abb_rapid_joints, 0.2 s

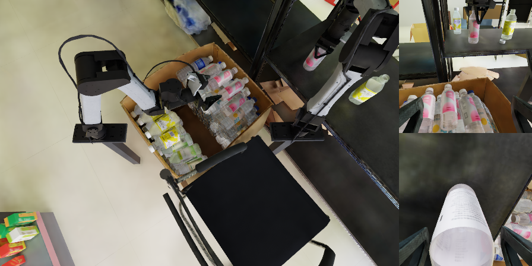R joints -19 103 85 -74 0 111, 307 -504 118, -2 0 -100, -77 64 2, 78. L joints -75 114 37 68 -10 -2, 150 -55 98, 42 -90 -14, -90 -43 2, 95. Camera -291 2 829, 33 -1 -94, -1 -100 0
T_ROB_R: MoveAbsJ [-18.9,102.5,85.5,-74.1,0.2,111.1], vmax, fine, tool0;
T_ROB_R: g_MoveTo 77.8;
T_ROB_L: MoveAbsJ [-75.3,114.0,37.3,68.3,-10.4,-2.5], vmax, fine, tool0;
T_ROB_L: g_MoveTo 94.9;

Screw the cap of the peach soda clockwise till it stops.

T_ROB_R: MoveAbsJ [-18.9,102.7,85.3,-74.0,0.2,111.1], vmax, fine, tool0;
T_ROB_R: g_MoveTo 69.1;
T_ROB_L: g_MoveTo 96.2;
